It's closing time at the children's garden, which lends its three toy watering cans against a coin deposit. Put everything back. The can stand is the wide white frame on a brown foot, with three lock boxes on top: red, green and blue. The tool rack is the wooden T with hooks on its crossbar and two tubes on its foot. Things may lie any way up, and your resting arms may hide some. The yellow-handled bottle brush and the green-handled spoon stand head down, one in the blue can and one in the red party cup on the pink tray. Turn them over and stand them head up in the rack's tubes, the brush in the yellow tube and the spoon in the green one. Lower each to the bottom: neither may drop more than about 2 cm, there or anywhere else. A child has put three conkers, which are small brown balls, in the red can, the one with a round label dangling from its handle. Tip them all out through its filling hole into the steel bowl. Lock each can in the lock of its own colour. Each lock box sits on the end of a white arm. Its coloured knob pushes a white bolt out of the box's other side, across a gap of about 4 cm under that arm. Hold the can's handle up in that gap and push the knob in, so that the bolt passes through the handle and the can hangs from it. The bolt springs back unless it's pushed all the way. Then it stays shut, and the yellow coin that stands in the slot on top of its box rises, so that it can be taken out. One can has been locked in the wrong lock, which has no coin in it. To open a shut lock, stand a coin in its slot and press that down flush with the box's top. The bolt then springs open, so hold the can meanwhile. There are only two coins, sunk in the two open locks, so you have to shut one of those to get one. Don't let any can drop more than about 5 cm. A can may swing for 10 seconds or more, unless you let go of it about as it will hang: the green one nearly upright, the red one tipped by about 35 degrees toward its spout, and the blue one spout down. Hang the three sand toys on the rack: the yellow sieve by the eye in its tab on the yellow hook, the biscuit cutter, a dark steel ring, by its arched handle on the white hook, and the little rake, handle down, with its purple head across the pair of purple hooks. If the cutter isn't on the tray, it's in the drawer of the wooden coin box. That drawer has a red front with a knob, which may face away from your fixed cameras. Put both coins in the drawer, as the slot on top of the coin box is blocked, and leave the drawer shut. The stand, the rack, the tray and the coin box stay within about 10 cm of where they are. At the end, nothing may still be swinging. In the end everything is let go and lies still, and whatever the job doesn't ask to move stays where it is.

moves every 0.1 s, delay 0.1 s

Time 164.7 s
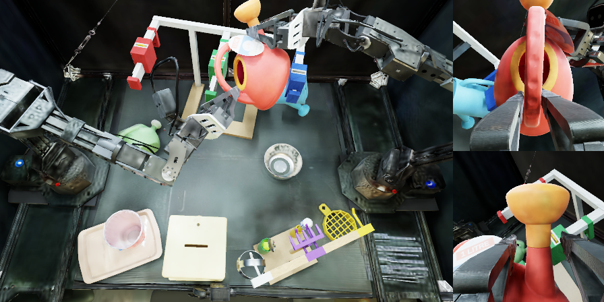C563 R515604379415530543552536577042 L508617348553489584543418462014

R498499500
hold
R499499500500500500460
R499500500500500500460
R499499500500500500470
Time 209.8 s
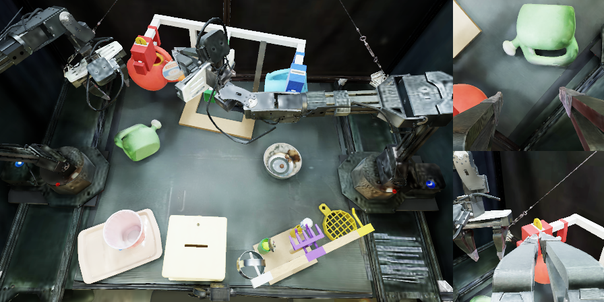C563 R472614372426500568568500574000 L427658377524596487424511436058

R500500500 L505525480501522509500
L506527484501522510500
L508530486501522510500
L509530490501522510500
L510531492501522510500
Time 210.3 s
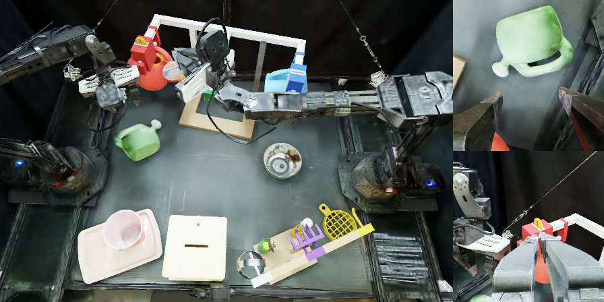C563 R472615372426501567567500574000 L431668369507599486405502469058

L511531496501522511500
L511531498501522511500
L511529503502521511500
L513527507502522510500
L515525512503522510500
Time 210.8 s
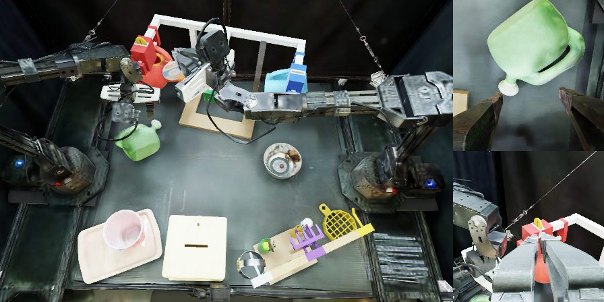C563 R472615372426501567567500574000 L437680369489599488401489501058

L514523514503520509500
L509516510502514507500
L507512510502511505500
L506511511502511504500
L506510511502510504500
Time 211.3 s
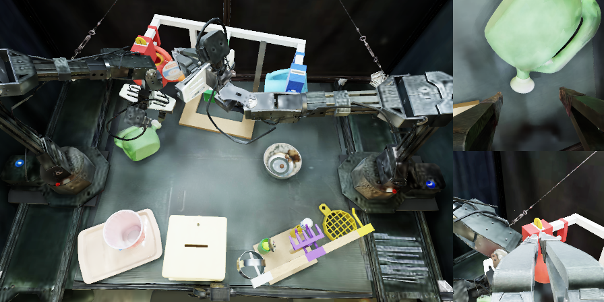C563 R472615372426501568568500574000 L443688374478597495405480524058

L504507507502507503500
L503505505502506502500
L502504505502506502500
L502505506502506502500
L502505506502506502500
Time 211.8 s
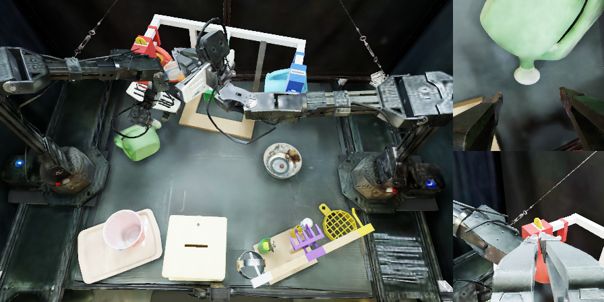C563 R472615372426501567567500574000 L445690378476597499408477531058

L501504504501505501500
L501503503501504501500
L501503504501504501500
L500502503501504501500
hold
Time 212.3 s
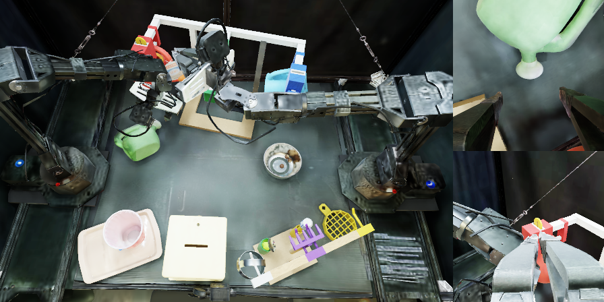C563 R472615372426501567567500574000 L447692380476597501410477536058

hold
L497501500
hold
hold
L498501499
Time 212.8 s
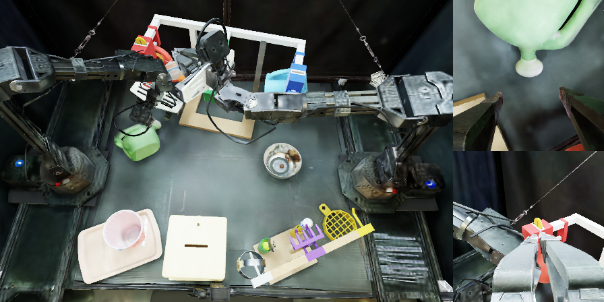C563 R472615372426501567567500574000 L447692381476597502410476537058

hold
hold
L499501498
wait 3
L496511500
L493521500
L493525501
L494523502
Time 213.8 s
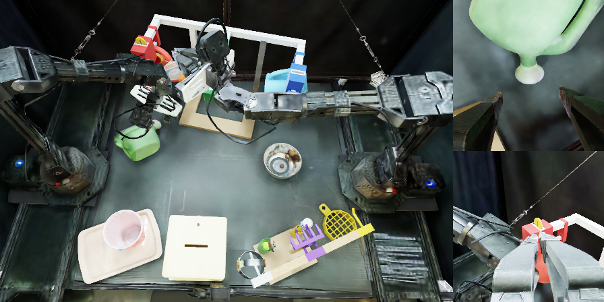C563 R472615372426501567567500574000 L446696380475597503411476539058

L494517502
L495514502
L495513503
L495512503
L496510503
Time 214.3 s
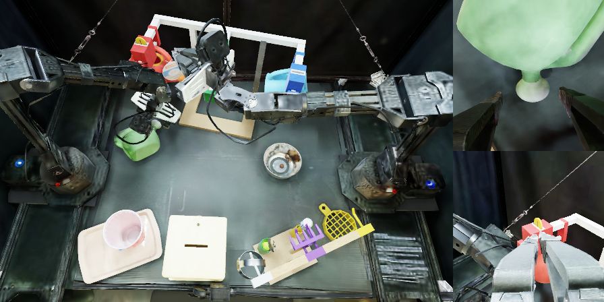C563 R472615372426501567567500574000 L444703380475597503411476540058

L497507503
L496507502
L496508502
L496508502
L497505503
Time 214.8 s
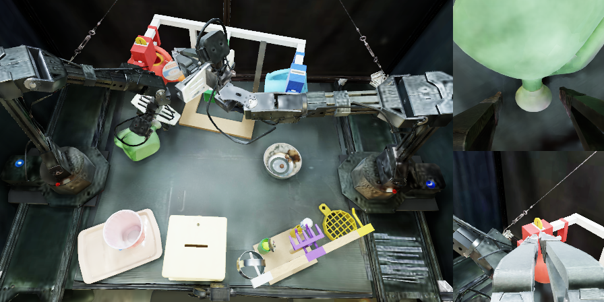C563 R472615372426501567567500574000 L443707380475597503412476540058

L498503503
L498502502
L499501502
L497501502500497500460
L498501502500497500460
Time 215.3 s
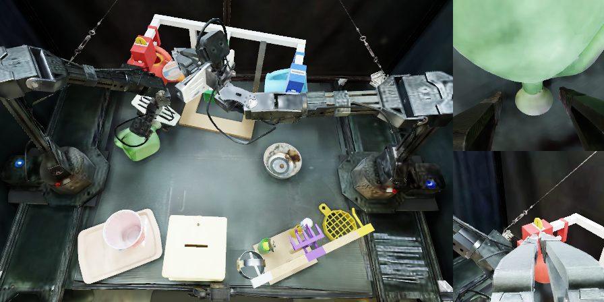C563 R472615372426501567567500574000 L443708380475597503411476539052

L499501502500498500460
L499500501500499500465
L499500500500500500465
L500500501500500500465
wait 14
L500494499
L500487498
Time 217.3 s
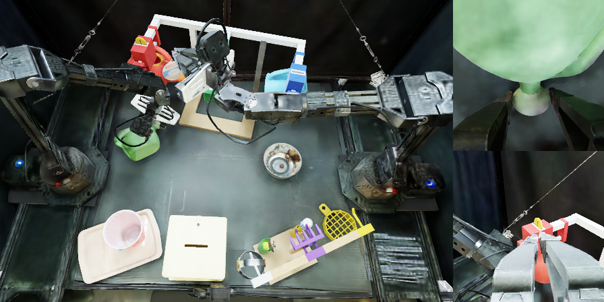C563 R472615372426501567567500574000 L442708380475597502411476538036

L503480496
L507473494
L510472492
L512472491
L510476492
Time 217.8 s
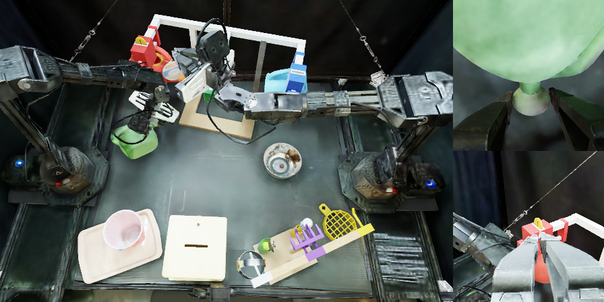C563 R472615372426501567567500574000 L442701379472596501411474538036

L509480494
L507486496
L505490497
L505492498
L505492498
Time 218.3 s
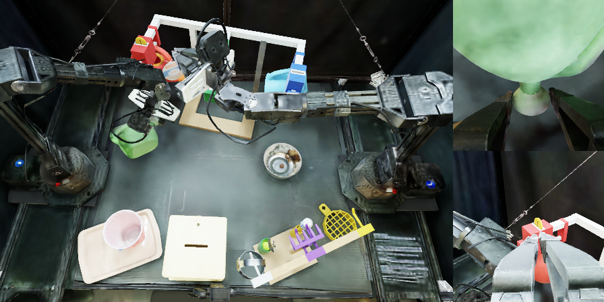C563 R472615372426501567567500574000 L443697377472596501411474538036

L505492498
L505493498
L504495499
L502497500
L502498500
hold
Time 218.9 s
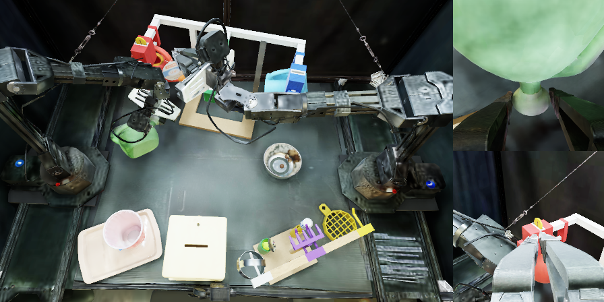C563 R472615372426501567567500574000 L445696377474597502411476538036

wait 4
L503499499504503502490
L506498499508505503490
R501507497496502499500 L512498498513509504490
R503511494492505497500 L515498498515512504490
R504517488487508495500 L517498499517514505490
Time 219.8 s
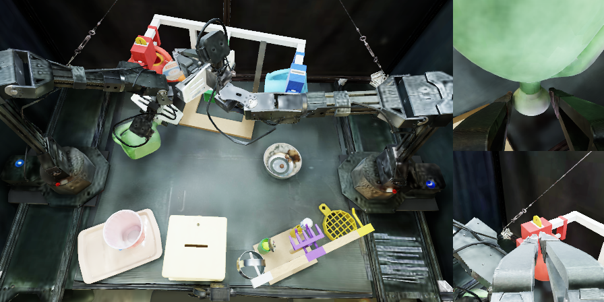C563 R473616372427503569569501572000 L448694376473595515414469540036

R504521484484510493500 L517499500518514505490
R503528483483510491500 L518499501519513506490
R504530484482510490500 L519499501519513506490
R505530486482510489500 L522499502519513506490
R506529486482510489500 L523499502519513506490
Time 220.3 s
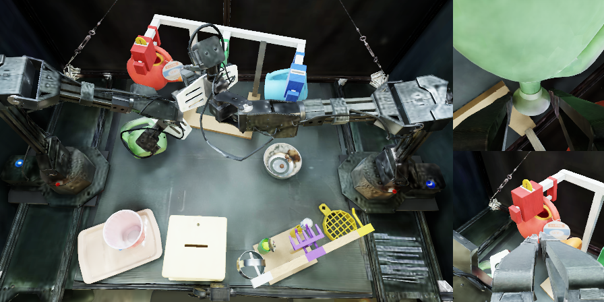C563 R476623367439524575579508561000 L455692375473587542423454545036

R507530486482509488500 L527497504520512506490
R507529486482509488500 L530496504521512506490
R508529487482508488500 L534495505521512506490
R508528487482507489500 L536496505521511506490
R509527489482507489500 L539494507521510505490
